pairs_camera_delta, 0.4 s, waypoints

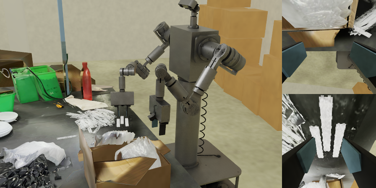R -121 134 2063, 1 99 12, 100 -2 5, 47. L 85 169 1526, -2 94 33, -34 -31 89, 82. Camera 876, 0 -94 -34

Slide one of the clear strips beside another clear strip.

R: position x=-4 y=-13 z=+40 rotation rx=+3.2 ry=+0.2 rz=+0.5 grip=+1 | L: position x=+0 y=+0 z=+0
